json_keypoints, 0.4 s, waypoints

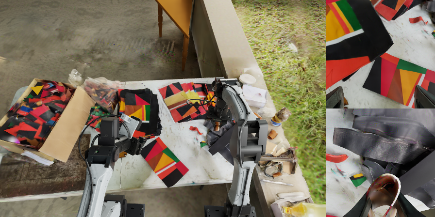R 375 -197 108, -14 -3 -99, -20 -98 6, 24. L 251 159 211, 59 -39 -71, -46 -88 10, 71. Camera -122 45 970, 56 1 -83, 2 -100 0
{"right": {"points": [391.9, -193.5, 226.4, 379.4, -175.8, 106.3, 370.8, -218.9, 108.9]}, "left": {"points": [180.0, 205.6, 295.8, 230.3, 119.1, 215.5, 271.7, 199.5, 206.2]}}

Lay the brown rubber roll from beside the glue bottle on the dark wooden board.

{"right": {"points": [360.2, -133.8, 246.3, 352.5, -111.1, 127.2, 334.6, -145.0, 128.0]}, "left": {"points": [177.0, 182.1, 270.5, 226.4, 85.8, 203.7, 277.4, 152.8, 198.1]}}
